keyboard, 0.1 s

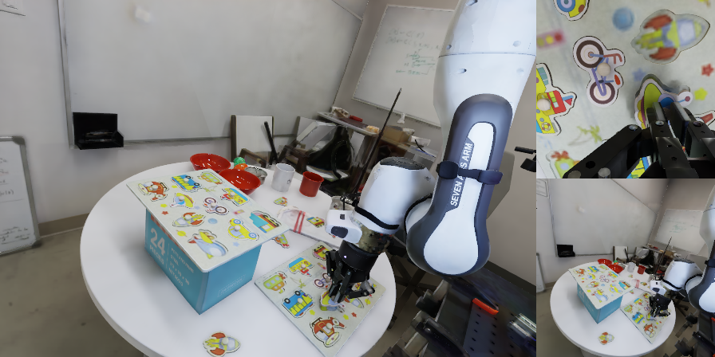R 271 448 423, 0 100 0, 51 0 -86, 12. Camera 485, 10 42 90, 97 -24 0

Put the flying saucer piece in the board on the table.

> f3 x12
